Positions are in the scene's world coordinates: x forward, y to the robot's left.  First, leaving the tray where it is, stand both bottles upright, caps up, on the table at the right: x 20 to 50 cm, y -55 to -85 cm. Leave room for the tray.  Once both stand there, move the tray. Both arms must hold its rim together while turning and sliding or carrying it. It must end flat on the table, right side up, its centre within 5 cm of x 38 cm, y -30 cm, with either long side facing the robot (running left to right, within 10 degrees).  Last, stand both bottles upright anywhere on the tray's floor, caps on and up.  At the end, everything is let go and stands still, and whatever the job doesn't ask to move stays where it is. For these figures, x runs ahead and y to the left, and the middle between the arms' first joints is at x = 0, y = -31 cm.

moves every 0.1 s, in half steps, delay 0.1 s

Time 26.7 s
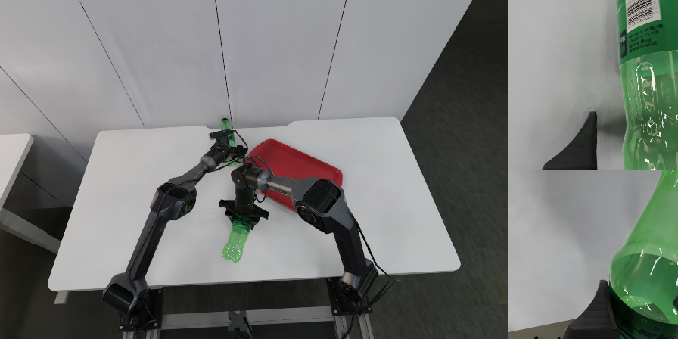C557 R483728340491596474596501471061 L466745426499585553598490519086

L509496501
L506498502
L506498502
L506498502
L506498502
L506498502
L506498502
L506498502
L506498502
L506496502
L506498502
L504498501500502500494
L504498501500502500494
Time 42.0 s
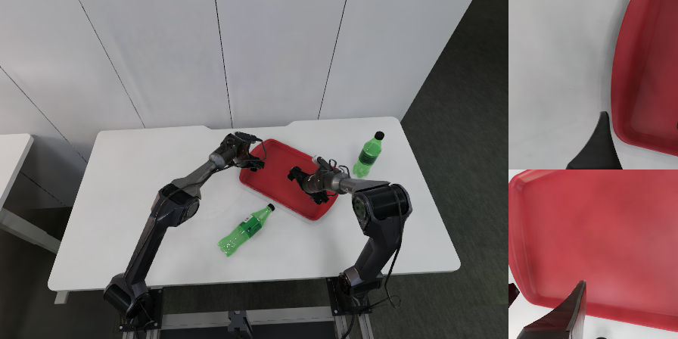C557 R535730377478589540573542446099 L486733403510595531596499472066

R426504460469500513500 L490486510
R425502454466500510500 L490486510
R423500450464500509500 L490486510
R429498452465502507500 L490486510
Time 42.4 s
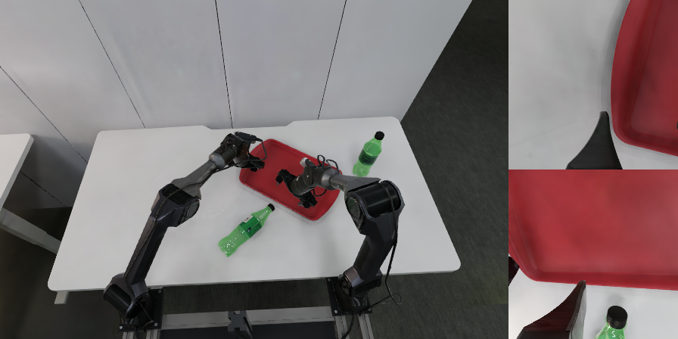C557 R523730371473593524571536439099 L486733403510595531596499472066

R428496449465502507500 L491486509
R426494445462502505500 L490486510
R432494447465500505500 L490486510
R434490444464500502500 L491486509
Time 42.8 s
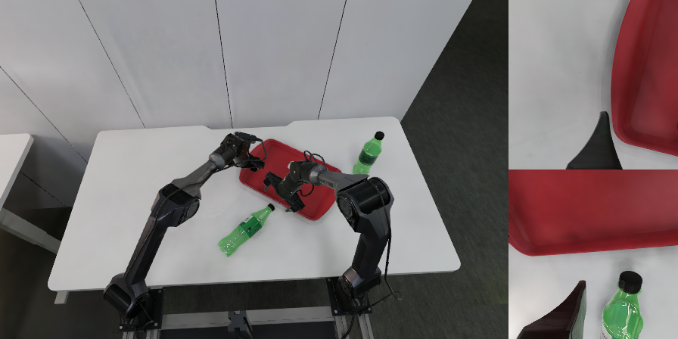C557 R512729364470595508569527433099 L486733403510595531596499472066

R440488443463500501500 L491486509
R443486445466500500500 L491486509
R460490460476502500500 L490486510
R467492464478500499500 L490486510
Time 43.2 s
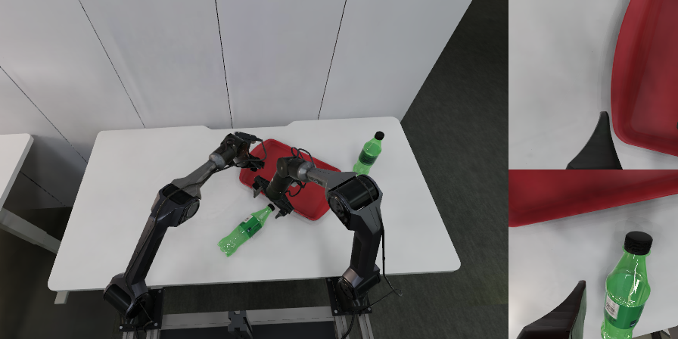C557 R502727356470595490569514429099 L485732403510595531596499472066

R471492468480500498500 L491488509
R471490468481500499500 L493488507
R475490470484500498500 L493490507
R478492475486500500500 L493490507
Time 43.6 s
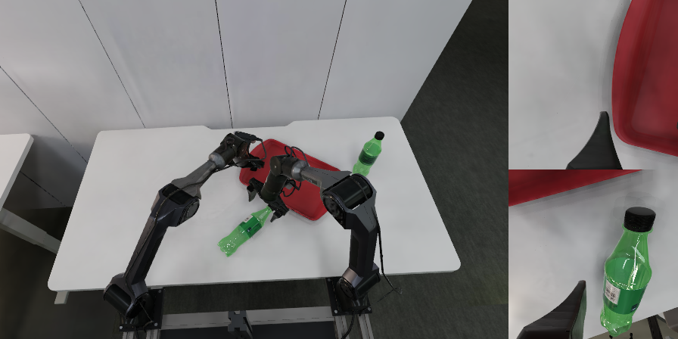C557 R499726353471594483569508428099 L485732403509595531596500472066

R480494476487500498500 L493490507
R482494477487500498500 L493488507
R482494477487500498500 L493488507
R482492477488500499500 L494490505
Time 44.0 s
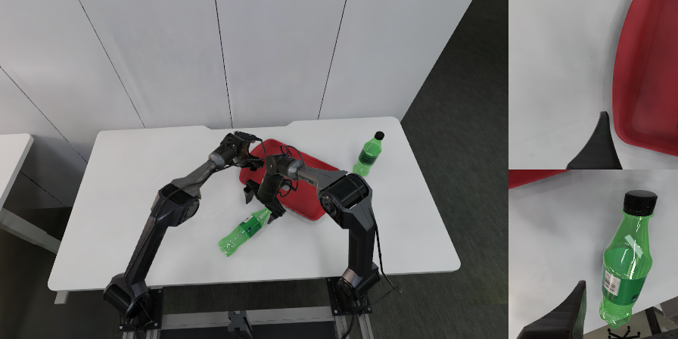C557 R497726351472594478569504428099 L485732403509595531596500472066

R485494482490500500500 L495490507
R490496486493500500500 L497490505
R492498490 L497490505
R492498490 L497490505
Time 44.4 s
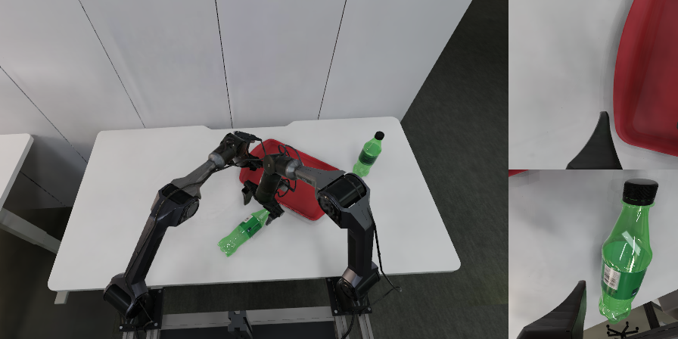C557 R496725350472593476569502428099 L485732403509595531596500472066

R494498491 L497490505
R494498491 L497490505
R495498489 L497490505
R494498491 L498490503
R494498491 L498490503
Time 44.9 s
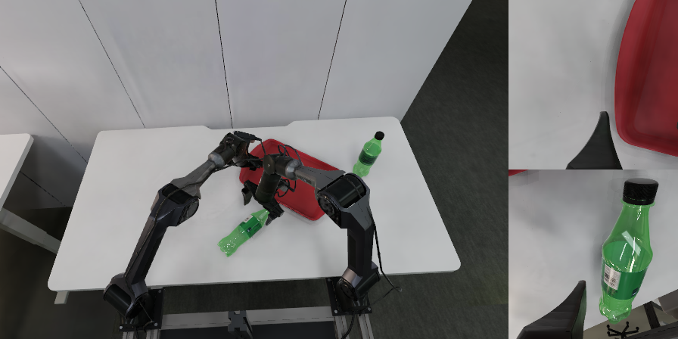C557 R495725350472593476569501428099 L485732403509595531596500472066

R494498491 L499492502
R494498491 L499492502
R495498489 L499492502
R496498492 L499492502
R496498495 L499494502
R498498496 L499496502
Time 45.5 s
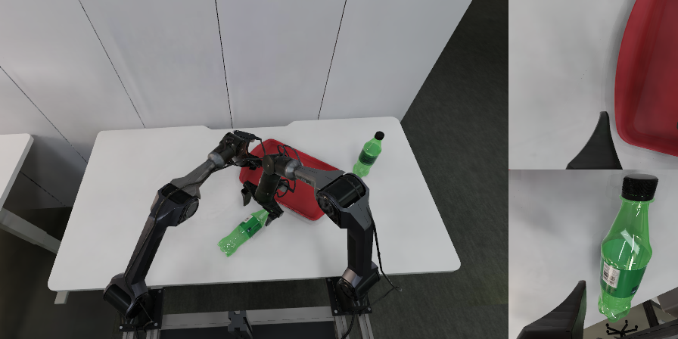C557 R495725349473593474569501428099 L485732404509594531596500472066

R498498496 L499496502
R498500496
R498500496
R498500496
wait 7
R490526493
R482554485498500503500
R478560482
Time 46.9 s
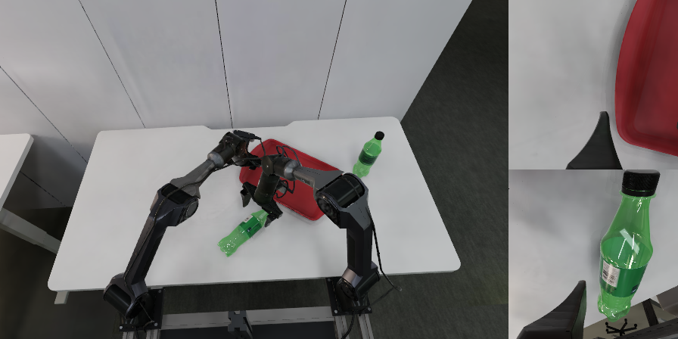C557 R494727348473592473569499428099 L484731404509594531596500473066

R479564485
R479562485
R482554487
R487546491
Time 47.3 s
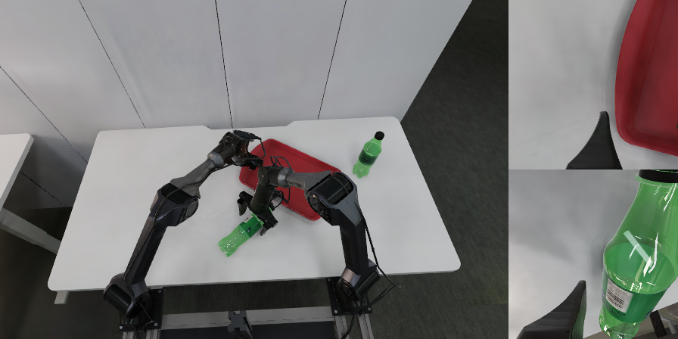C557 R490738344472592472568499427099 L484731404509594532596500473066

R491534496
R492526497
R497516498502498501460
R500510500502498501460
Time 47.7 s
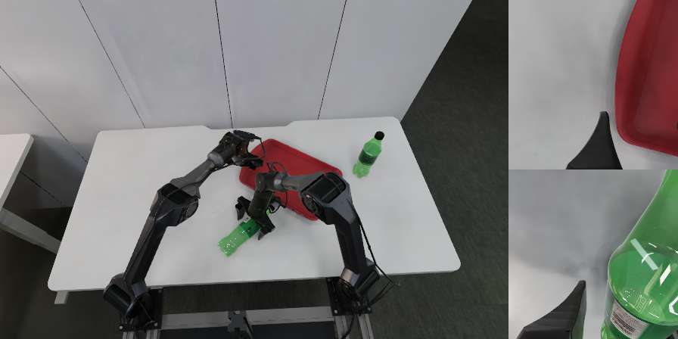C557 R489742343471592472568499427092 L484731404509594532596500473066

R502506501502498501460
R502504501502498501460
R503504502502498501460
R503504502502500501460
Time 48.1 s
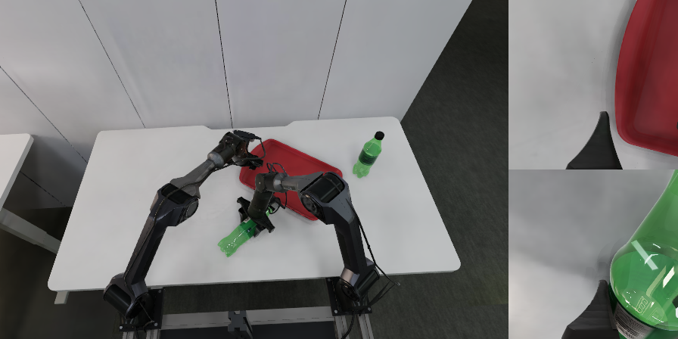C557 R488742343471591472569499427061 L484731404509594532596500473066

R503504502502500501460
R509474504
R515444506
R523408506
